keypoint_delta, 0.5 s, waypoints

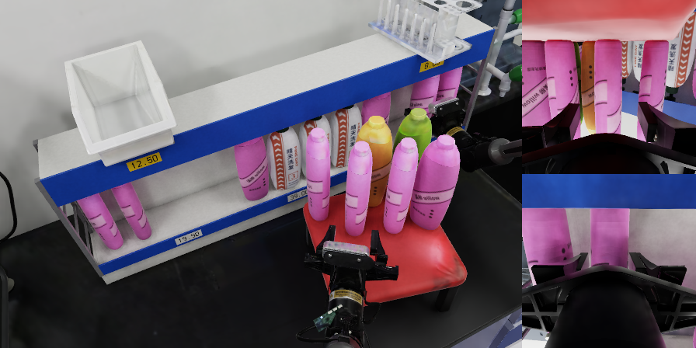R 363 756 944, -34 5 94, -94 1 -34, 54. L 107 674 483, 22 4 97, -97 0 22, 66. Camera 905, -7 71 70, 100 10 0

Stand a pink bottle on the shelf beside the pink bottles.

R499500500498500498506500502 L509485536495501501504501499
